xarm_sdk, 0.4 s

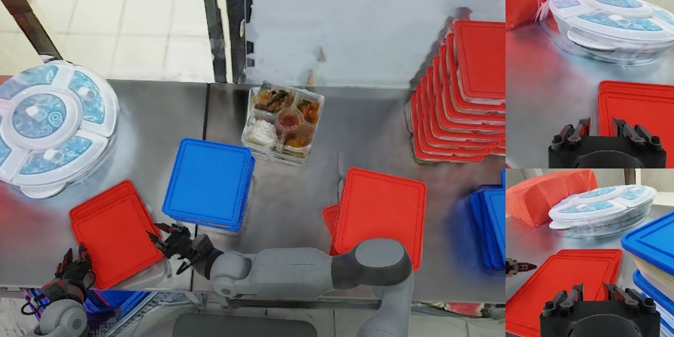R 438 267 78, 42 79 -45, 82 -54 -19, 31. L 380 482 39, 73 33 -60, 52 -84 17, 35. Camera 117 -35 1261, 41 3 -91, 7 -100 0
right.set_servo_cartesian([438.2, 267.2, 78.0, -156.8, -60.9, 36.0])
right.set_gripper_position(297)
left.set_servo_cartesian([379.6, 482.3, 38.7, 164.0, -51.7, 44.6])
left.set_gripper_position(336)

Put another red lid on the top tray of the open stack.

right.set_servo_cartesian([437.1, 267.7, 50.8, -156.7, -60.7, 36.0])
right.set_gripper_position(287)
left.set_servo_cartesian([379.1, 483.5, 33.3, 164.1, -51.6, 44.4])
left.set_gripper_position(327)
